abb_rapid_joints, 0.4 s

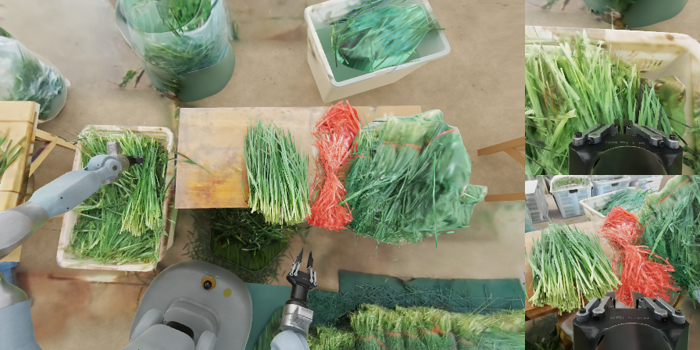R joints -78 23 38 134 91 -33 47, 472 -321 658, 79 0 -61, -1 -100 0, 26. L joints -28 -47 113 -55 -146 21 -14, 590 498 368, 32 12 -94, 35 -94 0, 6. Camera 544 -134 1495, 15 5 -99, 35 -94 0
T_ROB_R: MoveAbsJ [-78.2,22.5,37.7,133.6,91.1,-33.0,46.8], vmax, fine, tool0;
T_ROB_R: g_MoveTo 26.4;
T_ROB_L: MoveAbsJ [-27.6,-46.6,113.4,-55.4,-145.9,20.7,-13.6], vmax, fine, tool0;
T_ROB_L: g_MoveTo 5.9;

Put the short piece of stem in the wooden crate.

T_ROB_R: g_MoveTo 26.2;
T_ROB_L: MoveAbsJ [-27.5,-46.4,113.4,-55.5,-145.8,20.5,-13.3], vmax, fine, tool0;
T_ROB_L: g_MoveTo 19.6;
